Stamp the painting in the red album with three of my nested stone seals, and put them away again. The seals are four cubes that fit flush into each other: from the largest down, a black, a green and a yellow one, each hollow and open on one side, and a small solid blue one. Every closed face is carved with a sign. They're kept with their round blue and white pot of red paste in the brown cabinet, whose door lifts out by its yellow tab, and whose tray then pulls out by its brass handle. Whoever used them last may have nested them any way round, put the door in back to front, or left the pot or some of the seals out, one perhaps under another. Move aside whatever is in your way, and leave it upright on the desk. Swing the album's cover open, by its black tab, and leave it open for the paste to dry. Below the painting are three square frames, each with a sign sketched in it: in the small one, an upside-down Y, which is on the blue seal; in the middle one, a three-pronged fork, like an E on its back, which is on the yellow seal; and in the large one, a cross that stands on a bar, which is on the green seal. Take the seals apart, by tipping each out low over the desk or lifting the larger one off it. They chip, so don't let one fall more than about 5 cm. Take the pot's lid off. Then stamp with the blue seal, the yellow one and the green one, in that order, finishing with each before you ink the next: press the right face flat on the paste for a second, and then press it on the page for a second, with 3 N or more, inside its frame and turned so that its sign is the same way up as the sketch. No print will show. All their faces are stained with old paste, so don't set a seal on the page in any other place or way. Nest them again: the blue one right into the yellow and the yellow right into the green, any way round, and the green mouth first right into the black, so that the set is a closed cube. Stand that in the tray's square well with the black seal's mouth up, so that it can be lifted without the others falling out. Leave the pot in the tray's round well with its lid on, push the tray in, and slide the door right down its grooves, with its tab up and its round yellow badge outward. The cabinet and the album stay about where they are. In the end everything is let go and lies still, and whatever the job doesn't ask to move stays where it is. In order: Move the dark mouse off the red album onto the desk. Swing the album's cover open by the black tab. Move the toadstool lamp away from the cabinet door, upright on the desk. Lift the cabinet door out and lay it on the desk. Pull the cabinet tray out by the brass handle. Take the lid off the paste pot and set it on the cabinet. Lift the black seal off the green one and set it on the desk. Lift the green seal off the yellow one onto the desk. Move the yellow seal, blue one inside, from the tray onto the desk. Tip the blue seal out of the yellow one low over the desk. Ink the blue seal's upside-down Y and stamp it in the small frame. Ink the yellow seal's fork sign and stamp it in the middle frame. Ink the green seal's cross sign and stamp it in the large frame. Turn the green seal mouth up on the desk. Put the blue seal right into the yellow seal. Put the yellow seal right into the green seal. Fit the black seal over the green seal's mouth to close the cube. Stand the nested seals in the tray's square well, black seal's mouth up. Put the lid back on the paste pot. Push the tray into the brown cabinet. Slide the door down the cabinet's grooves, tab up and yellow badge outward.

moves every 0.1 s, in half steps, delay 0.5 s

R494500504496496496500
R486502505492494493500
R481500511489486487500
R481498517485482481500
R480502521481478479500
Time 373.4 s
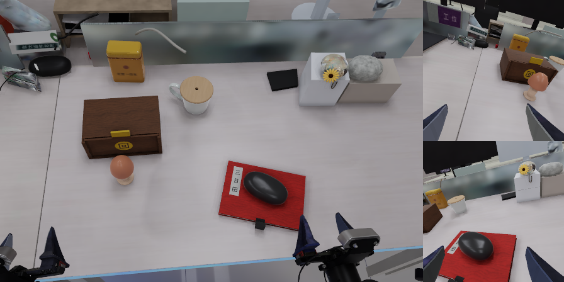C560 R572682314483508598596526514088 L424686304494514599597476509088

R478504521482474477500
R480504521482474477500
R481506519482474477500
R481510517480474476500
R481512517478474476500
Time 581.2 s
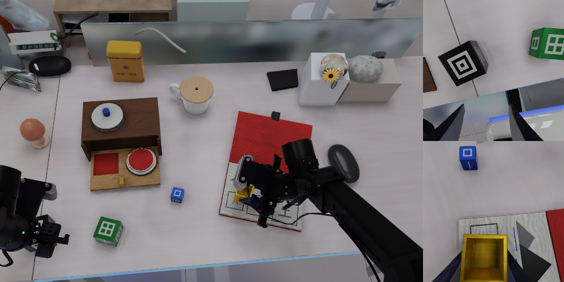C560 R537704333441579518529500596038 L428688300501599514599501485050

R510492497502496504490
R512492499502496504490
R512492499504496504490
R512492501504496504490
R508490501504498506490
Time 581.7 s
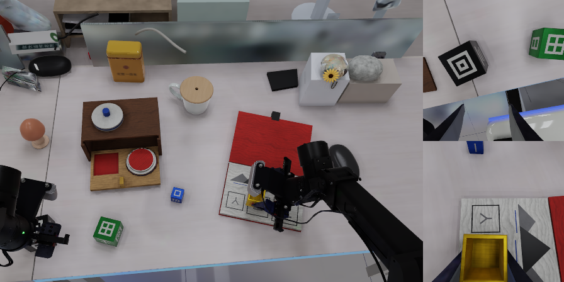C560 R542706331440579515523499597038 L428688300501599514599501485050

R502490502502498506490
R498488502
R498488504
R498484506
R498484506
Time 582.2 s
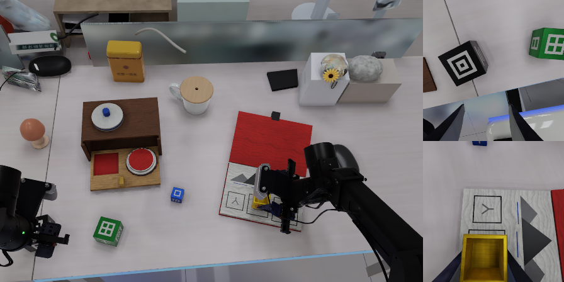C560 R545706330440579514521499598038 L428688300501599514599501485050

R498488504
R498492502
R500494502
R500496502
hold
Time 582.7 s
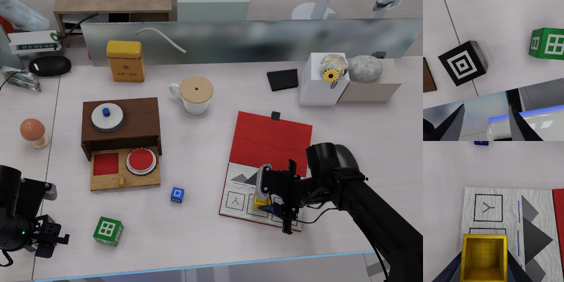C560 R545706330439578513520499598038 L428688300501599514599501485050

hold
hold
hold
R498508502
R496514504
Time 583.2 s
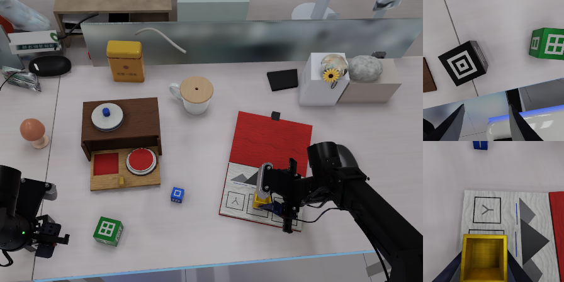C560 R545705331438577514520498598038 L428688300501599514599501485050

R496522502
R498528498
R500526498
R500522500
R500520496
R503522492496500498490
R502518494
R502514496
R504512496498502496490
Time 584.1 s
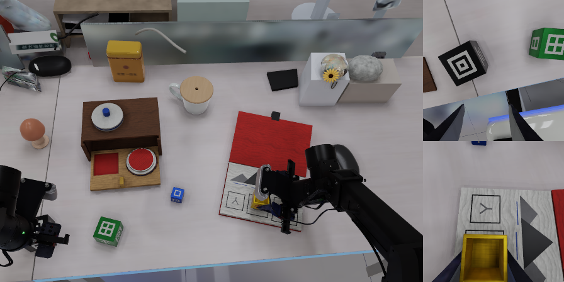C560 R545709331438577514520498598038 L428688300501599514599501485050

R502512496
R504510498
R504508498
R504508498
R504508498
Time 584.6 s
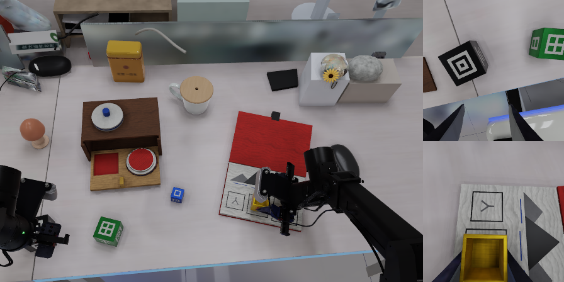C560 R545711330438577514520499598038 L428688300501599514599501485050

R504506500
hold
hold
hold
hold
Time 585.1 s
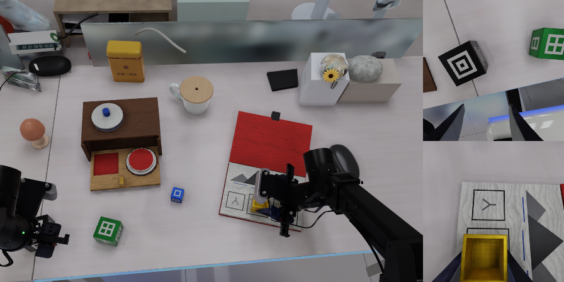C560 R545712330439578513521499598038 L428688300501599514599501485050

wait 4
R502504500
R502506500
R502506500
R502506500
R502504500
R502504500
R502504500
R502504500
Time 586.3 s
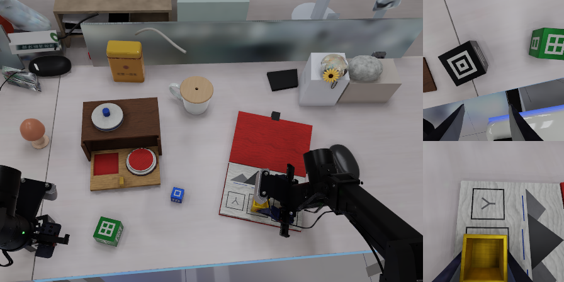C560 R545712330439578514521499598038 L428688300501599514599501485050

R502504500
R502504500
R502504500
R502504500
R502504500
R502504500
R502504500
R502504500
R502504500
R502504500
R502504500
R502504500
R500498498
R498492498500500500490
R498474498502498500490
R496454500502498502490
R474444494
R453444491501498508490
R431462479499500508490
R426474475500502506490
R431482477500504506490
R434484475500504506490
R430484475500504506490
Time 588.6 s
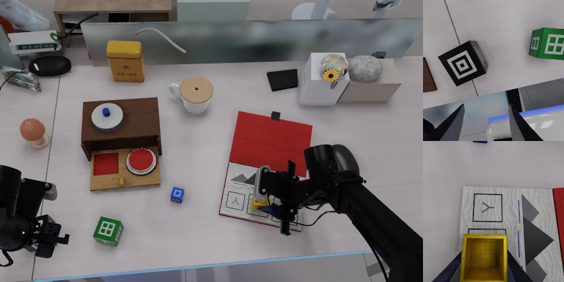C560 R544707330440579514520498598038 L428688300501599514599501485050

R430484475499502508490
R432490475501504508490
R432498473502504506490
R430498473502502506490
R455492487502502506490
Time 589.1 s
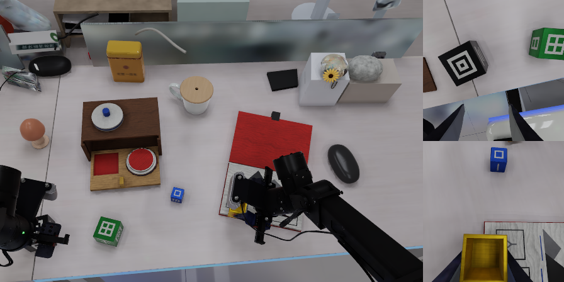C560 R529705323440579514521499598038 L428688300501599514599501485050

R467502490500502506490
R469508488
R463510481
R469502488500500506490
R480502495502500506490
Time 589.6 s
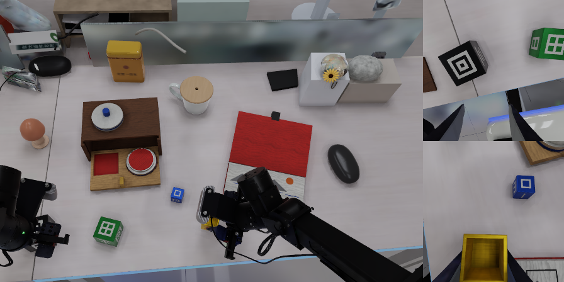C560 R513706316440578515522498597038 L428688300501599514599501485050

R490504497502500506490
R492506497
R492502499
R490500499500498506490
R492500499500498506490
